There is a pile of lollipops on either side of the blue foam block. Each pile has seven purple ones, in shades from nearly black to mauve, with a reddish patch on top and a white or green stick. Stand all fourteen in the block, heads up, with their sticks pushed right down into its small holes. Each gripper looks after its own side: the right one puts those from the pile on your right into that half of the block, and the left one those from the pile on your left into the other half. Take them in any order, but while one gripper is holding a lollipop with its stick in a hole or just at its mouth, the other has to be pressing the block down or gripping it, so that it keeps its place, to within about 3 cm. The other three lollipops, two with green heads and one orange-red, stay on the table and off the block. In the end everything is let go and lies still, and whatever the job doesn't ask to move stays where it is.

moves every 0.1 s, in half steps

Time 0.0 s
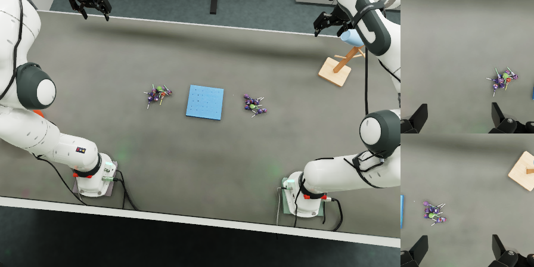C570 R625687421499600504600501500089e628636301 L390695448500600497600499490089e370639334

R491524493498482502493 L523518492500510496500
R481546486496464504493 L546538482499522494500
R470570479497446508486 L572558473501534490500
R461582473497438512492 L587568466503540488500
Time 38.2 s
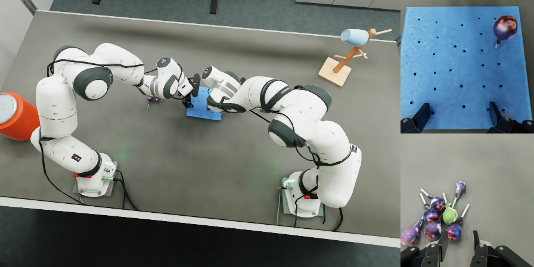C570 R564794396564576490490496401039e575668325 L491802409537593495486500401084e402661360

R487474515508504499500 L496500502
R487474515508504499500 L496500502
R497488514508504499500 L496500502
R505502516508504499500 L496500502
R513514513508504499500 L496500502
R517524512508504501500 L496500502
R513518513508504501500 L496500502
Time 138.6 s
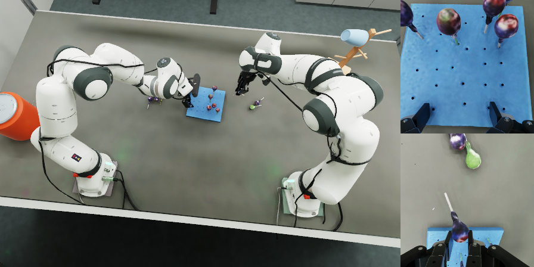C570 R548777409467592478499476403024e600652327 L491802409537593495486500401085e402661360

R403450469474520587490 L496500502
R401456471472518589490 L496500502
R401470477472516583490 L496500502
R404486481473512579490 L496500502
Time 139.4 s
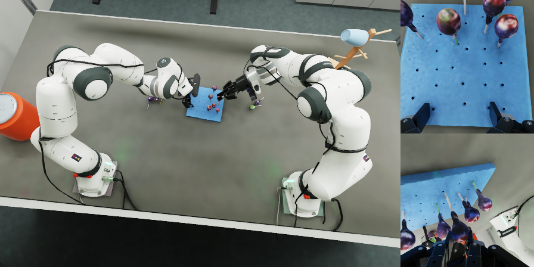C570 R523779402418549471508459409024e601661340 L491802409537593495486500401085e402661360

R482488502499500506490 L496500502
R492478505 L496500502
R496474504 L496500502
R498476502 L496500502
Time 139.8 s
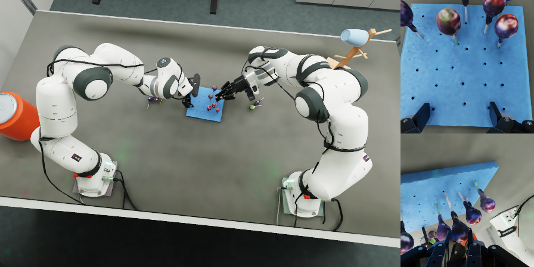C570 R521780402418549471508459409024e600662341 L491802409537593495486500401085e402661360

R500476502 L496500502
R500478500 L496500502
R502478500 L496500502
R502480498 L496500502
R504480498 L496500502
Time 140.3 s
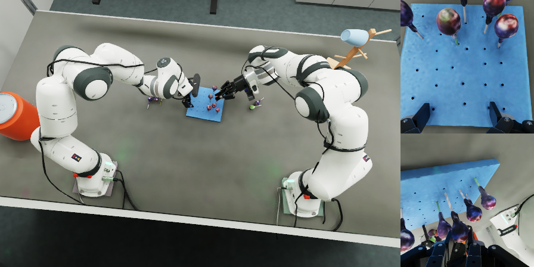C570 R521780403417548471508459409024e600662341 L491802409537593495486500401085e402661360

R504482498 L496500502
R504482498 L496500502
R506484499 L496500502
R506486501 L496500502
R506488499 L496500502
R506490499 L496500502
R506492499 L496500502
R506494499 L496500502
R506496499 L496500502
R506496499 L496500502
R506498499 L496500502
R506500499 L496500502
R506502499 L496500502
R506504499 L496500502
R506504499 L496500502
R506504501 L496500502
R506504501 L496500502
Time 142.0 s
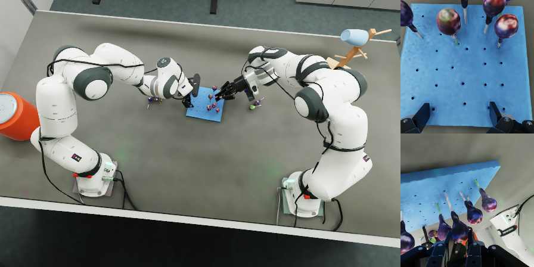C570 R521781403417548471508459409024e600662341 L491802409537593495486500401085e402661360

R506502501 L496500502
R504504502 L496500502
R504504502 L496500502
R504504502 L496500502
R504504502 L496500502
R504504502 L496500502
R504504502 L496500502
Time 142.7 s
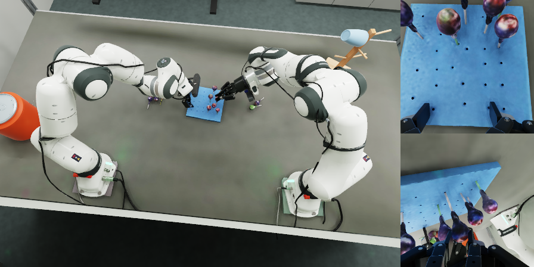C570 R521781403417548471508459409024e600663342 L491802409537593495486500401085e402661360

R504504502 L496500502
R504504502 L496500502
R502504502 L496500502
R502504502 L496500502
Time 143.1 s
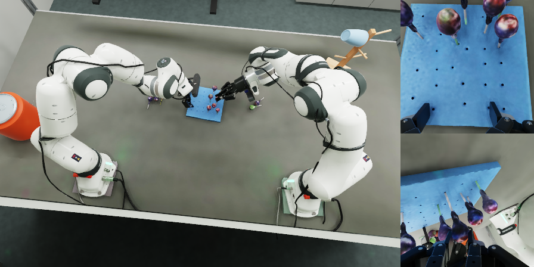C570 R521781403416547471509459409024e600663342 L491802409537593495486500401085e402661360

R502504502 L496500502
L496500502
L496500502
L496500502
L496500502
L496500502
L496500502
L496500502
R502504500498500498490 L496500502
R502504500496502496490 L496500502
R502504500494502497490 L496500502
R502504500491504495490 L496500502
R504504498489504495490 L496500502
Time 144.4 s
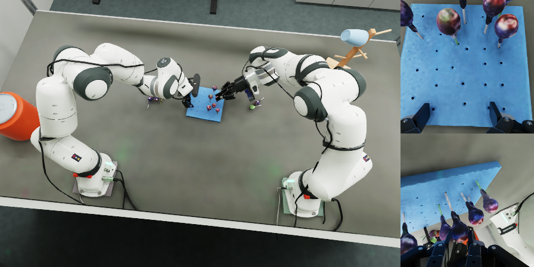C570 R522781403416546471508458410024e600664342 L491802409537593495486500401085e402661360

R504504498489506495490 L496500502
R502502496496500498490 L496500502
R500496496504496500490 L496500502
R500492496510494503490 L496500502
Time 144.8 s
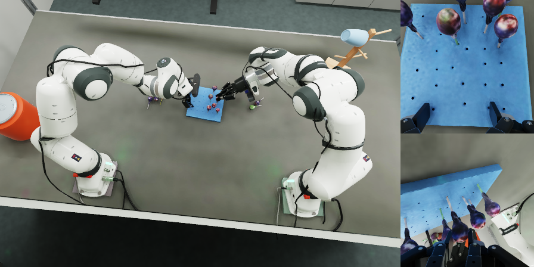C570 R522783403417547471507457410024e600664343 L491802409537593495486500401085e402661360

R500490496514490505490 L496500502
R500488496506496501490
R500488498498500498490
R500486498489506495490
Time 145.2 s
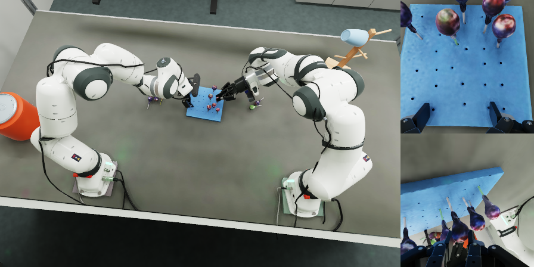C570 R522783403417547471509460409024e600665343 L491802409537593495486500401085e402661360

R500486498483508494490
R502486498492504497490
R502486496500498500490
R502488496508494501490
